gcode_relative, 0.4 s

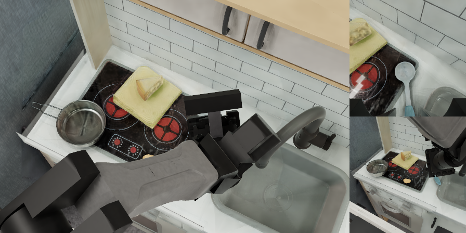R 397 -141 30, 60 31 -74, 54 -84 9, 40. Camera 92 -207 856, 37 19 -91, 45 -89 0

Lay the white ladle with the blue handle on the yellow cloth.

G91 G1 X-0.4 Y-2.2 Z3.0 A-0.4 B-0.6 C-0.4 S40.0
